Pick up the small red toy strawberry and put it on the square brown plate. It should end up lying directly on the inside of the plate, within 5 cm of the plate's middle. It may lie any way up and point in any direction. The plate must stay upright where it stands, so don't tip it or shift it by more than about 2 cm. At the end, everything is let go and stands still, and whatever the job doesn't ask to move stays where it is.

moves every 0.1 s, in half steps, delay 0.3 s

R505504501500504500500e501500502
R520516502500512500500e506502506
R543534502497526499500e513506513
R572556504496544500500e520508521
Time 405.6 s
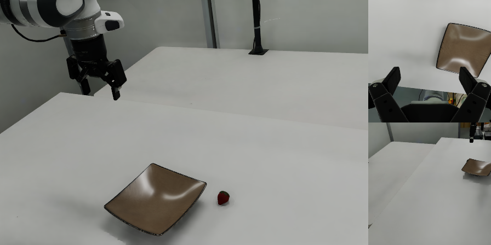C532 R431607458492600505591509460090e385553347

R600576501495560499500e529512529
R622596497493572497500e537516534
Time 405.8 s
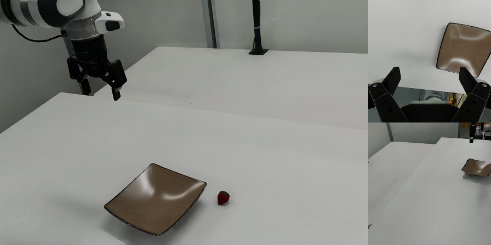C532 R433608458492600505589509456090e386553348

R638610490493582497500e542520535
R648620479491590496500e549522536
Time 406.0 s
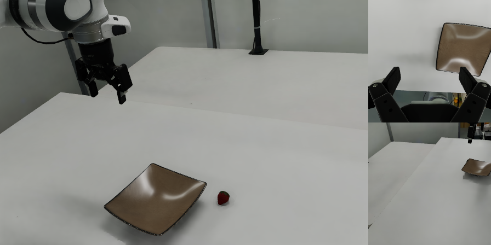C532 R438612458492600505583509445090e388554349

R652626470491596496500e554526535
R653630460491600496500e557528533
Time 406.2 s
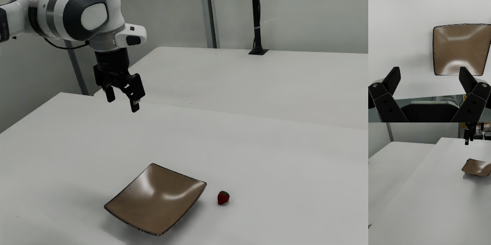C532 R448620457493600505571508430090e391555352

R648632451492600495500e559530528
R641630444492598495500e558530523
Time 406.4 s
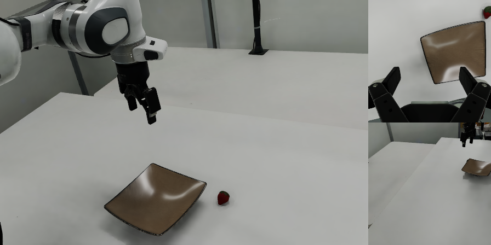C532 R460629455494600504552506415090e395557354

R630624437492592495500e556530520
R615614436492586495500e553528515
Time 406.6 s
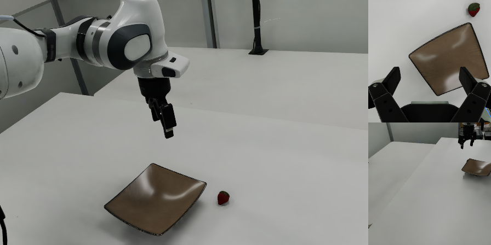C532 R469637453495600504535505406090e398559356

R600600438494578494500e547526509
R583584444494566494500e541522506
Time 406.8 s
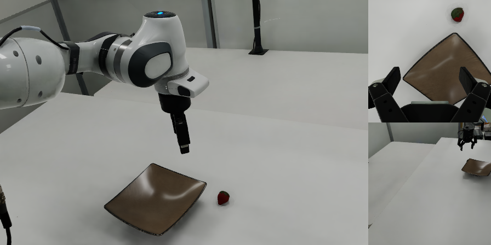C532 R482650447497600503505503400090e403562358

R561564454495552496500e530516503
R539542468498536497500e519510500
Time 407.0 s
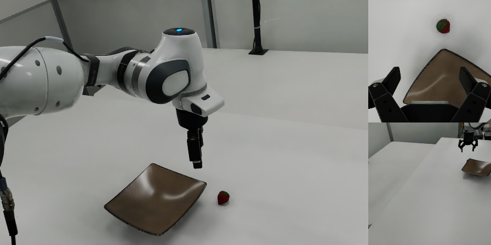C532 R490658442498600501484501401090e408564359

R520520483498522497500e509504499
R509506492498512497500
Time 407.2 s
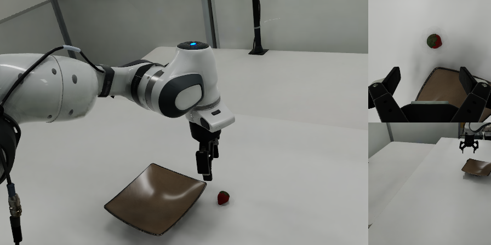C532 R495663439498600501473500404090e410565360

R502500496498506497500
R502498496
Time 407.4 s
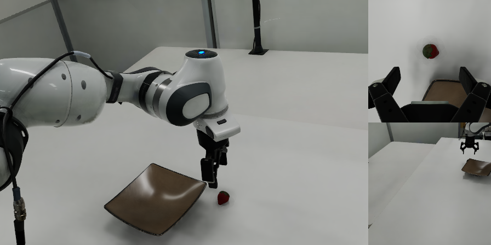C532 R498666437498600501464500407090e412566360

R502498496
R502498496
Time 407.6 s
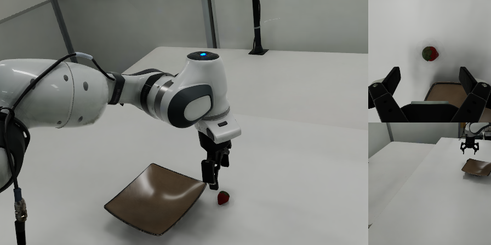C532 R498667436498600501462500408090e412567360

hold
hold
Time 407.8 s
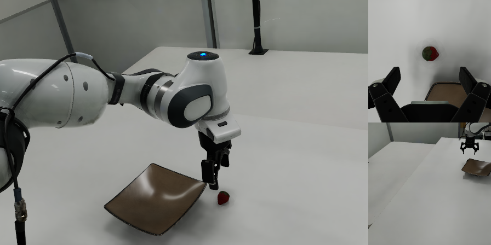C532 R498667436499600500462500408090e412567360

hold
R498500497
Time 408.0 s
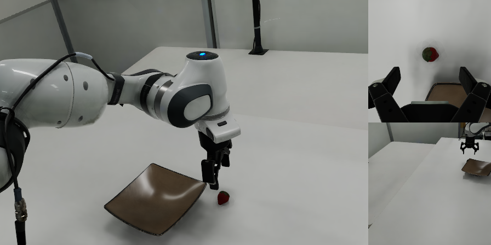C532 R499667436499600500461500408090e412567360

R498500497
R498500497
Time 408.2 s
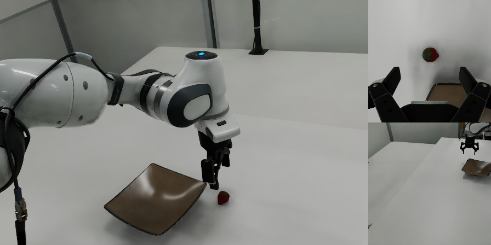C532 R499667436500600500461500408090e412567360

R498498497
R498498497
R497498499
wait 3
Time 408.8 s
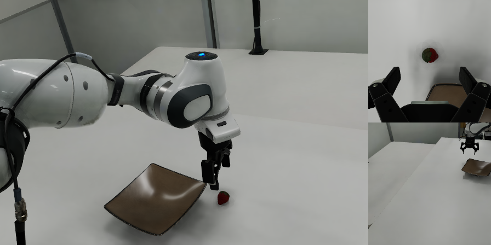C532 R499667436500600500461500408090e412567360

hold
hold
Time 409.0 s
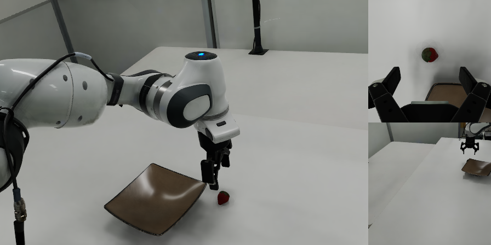C532 R498667436500600500461500408090e412566360

R502512499
R502524499
R502546499
R502560499
R504558502
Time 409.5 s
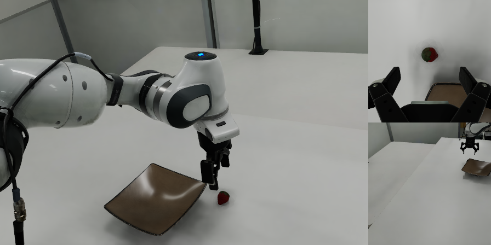C532 R498667436500600500461500408090e412566360

R505558504
R508552505
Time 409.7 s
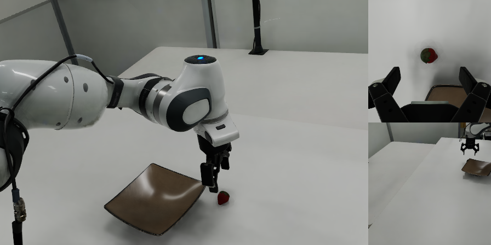C532 R498671435500600500461500408090e412567360

R509546507
R509536507
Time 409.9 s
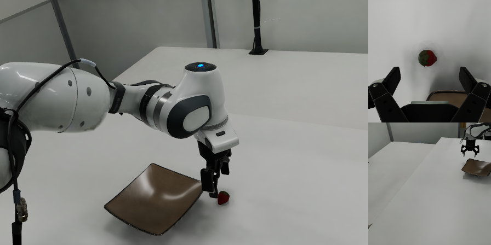C532 R498674435500600500461500408090e412567360

R509532507
R509528507
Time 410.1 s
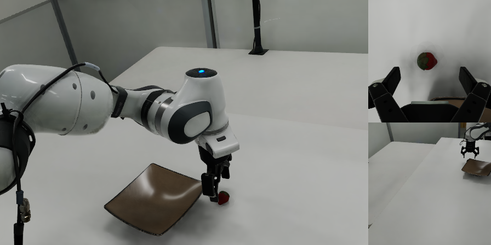C532 R497678435500600500461500408090e413568361

R509528507
R509528507
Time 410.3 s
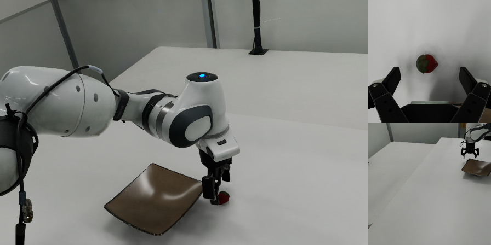C532 R497680435500600500461500408090e414568362

R509526507
R509526507
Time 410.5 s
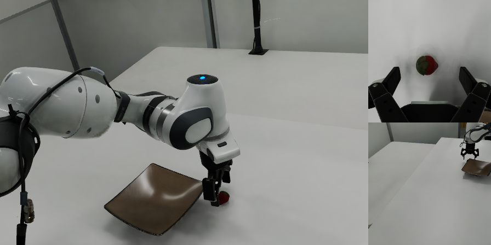C532 R497681435500600500461500408090e414569362

R509520507500500500460
R508516505500500500460
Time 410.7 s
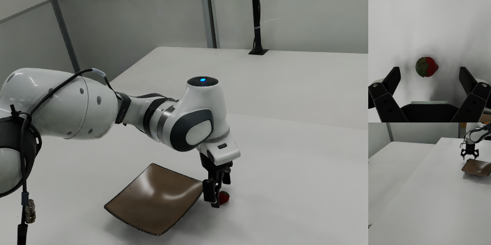C532 R498682435500600500461500408090e414569362

R506512506500500500460
R506510506500500500460
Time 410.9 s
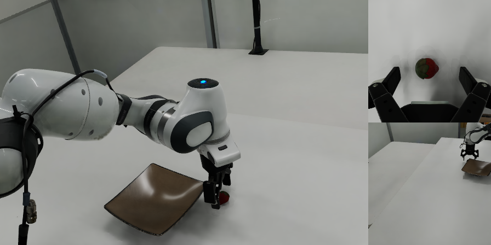C532 R498683435500600500461500408090e415569362

R506510506500500500460
R508510505500500500460
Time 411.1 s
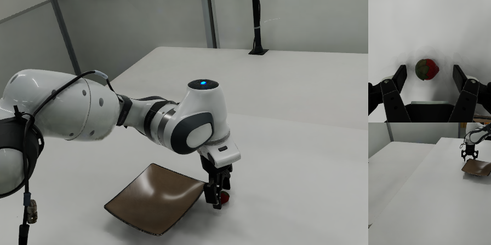C532 R498684435500600500461500408058e415570363

R508510505500500500462
R508510505498500501469
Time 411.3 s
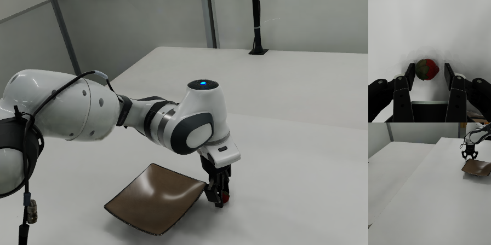C532 R498684435500600500461500408038e415570363

R508508505498500501469
R508508505498500501469
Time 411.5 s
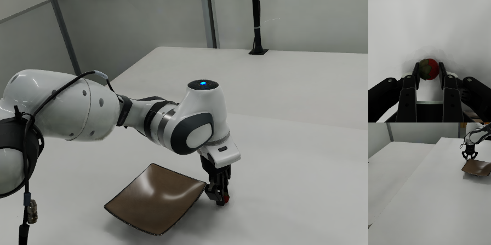C532 R498684435500600500461500408032e415570363

R505508504
R504508502
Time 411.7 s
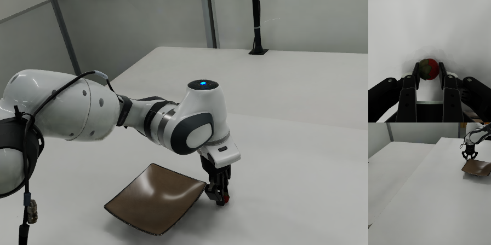C532 R498684435500600500461500408032e415570363

R503510501
R500508500
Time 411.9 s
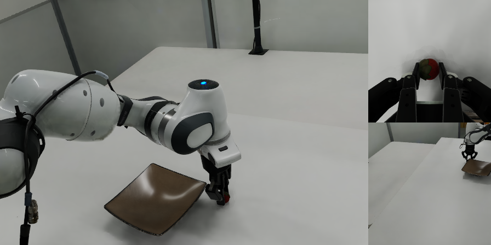C532 R498684436501600500461501408032e415570363

R499508498
R499508498
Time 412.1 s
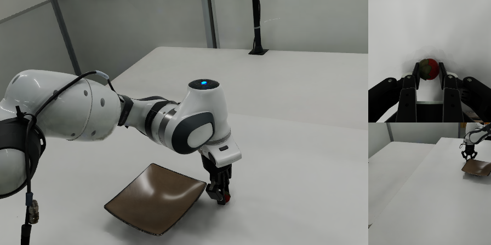C532 R499684436501600500461501408032e415570363

R499508498
R499508498
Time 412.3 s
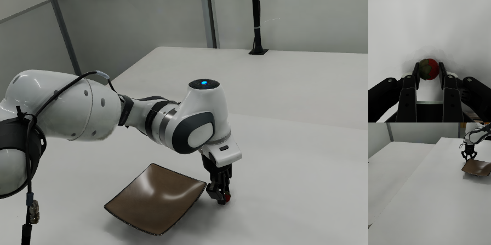C532 R499684436501600500461501408032e415570363

R498508497
R498508497
R498508497
R498508497
R498508497
R498508497
R498508497
R498508497
R498508497
R498498497
R498486497
R498458497
R498428497
R495400496
R493380492
R487370489
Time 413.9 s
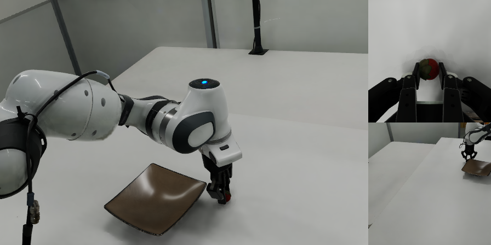C532 R499682437501600500461501408032e415570363

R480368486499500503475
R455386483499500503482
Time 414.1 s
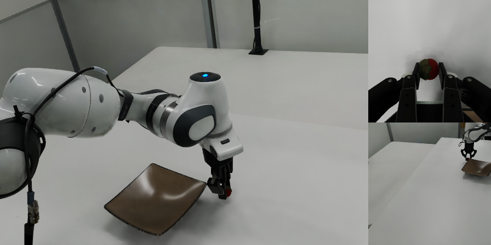C532 R500676437501600500461501408025e415569362

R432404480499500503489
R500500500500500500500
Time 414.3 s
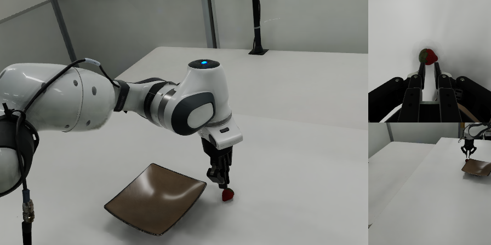C532 R500668438501600501461501408011e413568361

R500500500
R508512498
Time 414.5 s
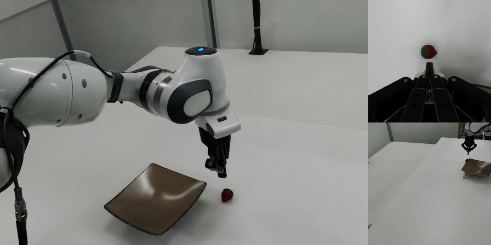C532 R499663437501600501461501408000e412566360

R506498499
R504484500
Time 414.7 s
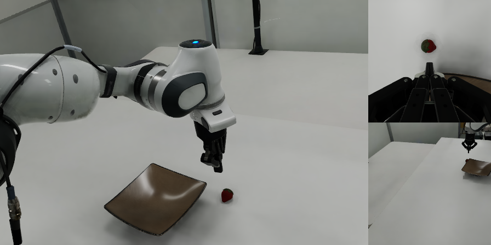C532 R498662438501600501461501408000e411565359

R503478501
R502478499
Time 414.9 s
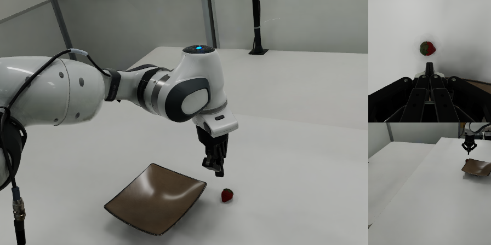C532 R499664437500600500461500408000e412566360

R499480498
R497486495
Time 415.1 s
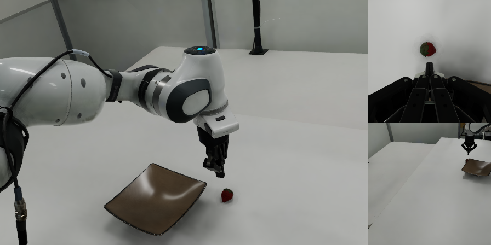C532 R499664438500600501461501408000e412566360

R491490493
R491494493
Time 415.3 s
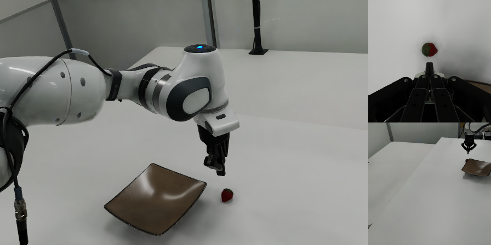C532 R500663438501600501461502408000e412566360

R490498494
R489500493
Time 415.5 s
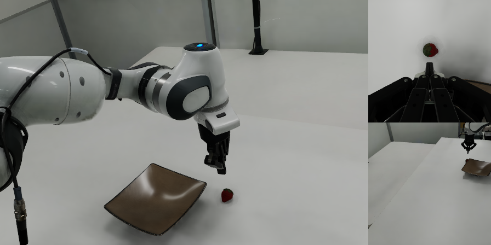C532 R500662438502600501461502408000e412566360

R491502493
R493502492
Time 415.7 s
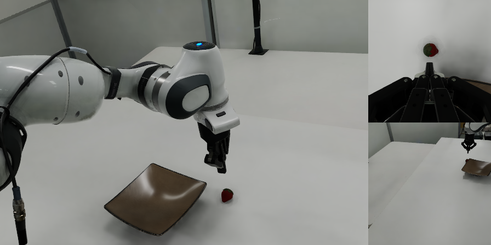C532 R500661438502600502461502408000e411566360

R494502494
R495502496
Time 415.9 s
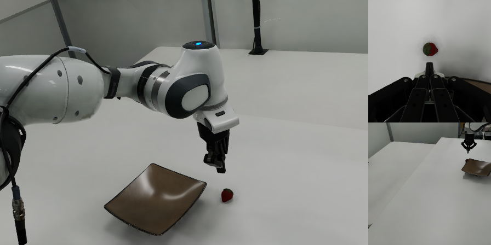C532 R500661438502600501461502408000e411566360

hold
hold
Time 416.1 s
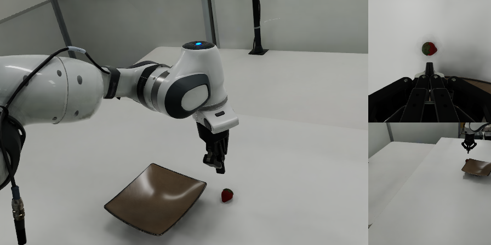C532 R499661438501600501461501408000e411566360

hold
hold
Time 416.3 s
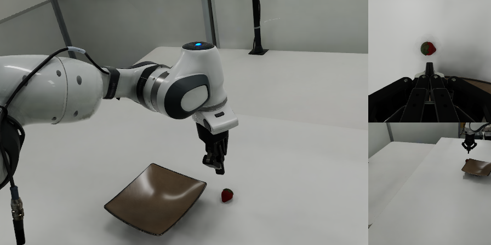C532 R499662437501600501461501408000e411566359

hold
R504502502502494499540
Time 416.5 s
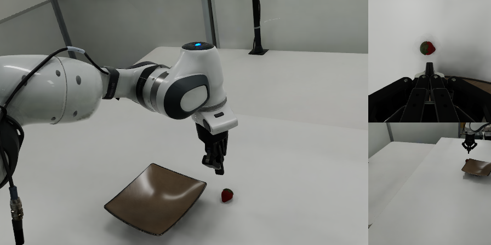C532 R499662437501600501461501408000e411566359

R504504502502488499540
R507508503500472500540
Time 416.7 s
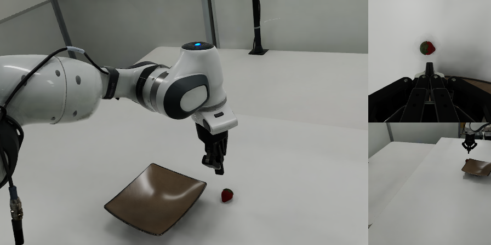C532 R499661437501600501461501408000e411565359

R509512504500460500540
R510516506500450500540
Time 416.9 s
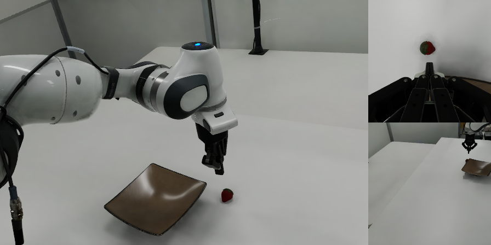C532 R499662437501600501461501408007e411565359

R513520506502446499540
R514522508502446499538
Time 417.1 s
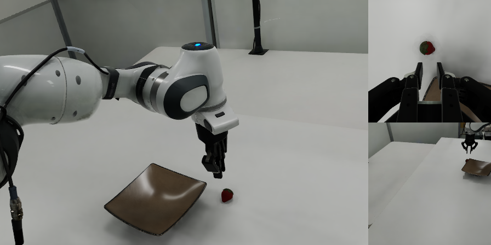C532 R499662437501600500470500405039e411565359

R518526510503446501526
R521526511503444501513
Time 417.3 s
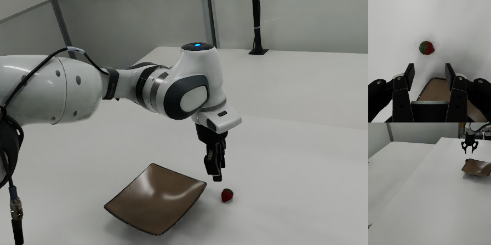C532 R498662437501600500482500402065e411566359

R523528514503444498500
R525528515503444498500
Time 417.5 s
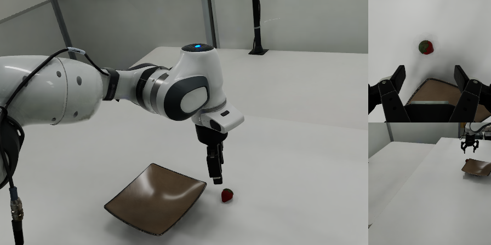C532 R498663436500600499495499400089e411566359

R525526518503444498500
R524526516503444498500
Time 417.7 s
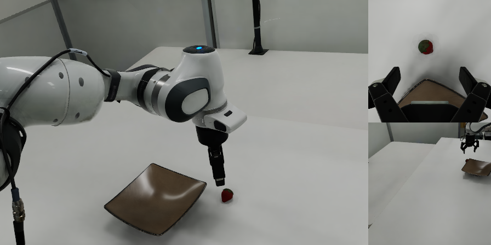C532 R498664436500600499506499400090e412566359

R525526518504444500500
R525524518504452500500
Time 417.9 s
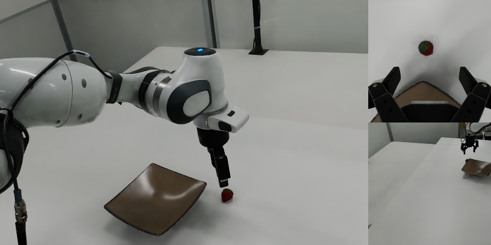C532 R499666436500600499523499403090e412566359

R525524518504460500500
R525520518505474497500
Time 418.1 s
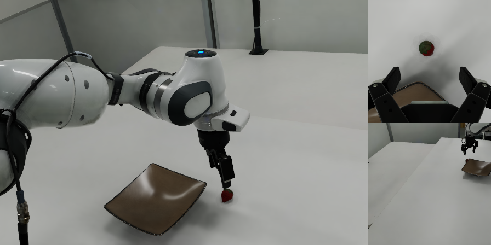C532 R499667436500600498536498407090e413567359

R523516519505486497500
R523514519505492497500
